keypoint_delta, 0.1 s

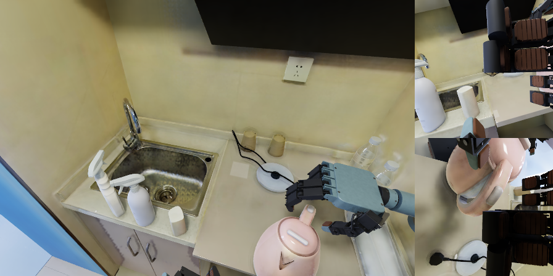R 263 463 267, -17 99 0, 73 12 -68, 72, tips -74 -64 115, -92 -148 119, -69 -160 116, -14 -81 61, 6 -92 53. L -59 574 167, -16 17 97, 98 -8 17, 93, tips -76 63 115, -96 168 113, -72 180 110, -12 82 60, 8 92 53. Base. Camera 686, 0 63 78, 100 0 0

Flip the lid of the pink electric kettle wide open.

R495491496490498508510501489t499503502i496492499m496492499r500500499l500500500 L500500500504499501496500499t500501500i500500500m500500500r500500500l500500500 B500500500
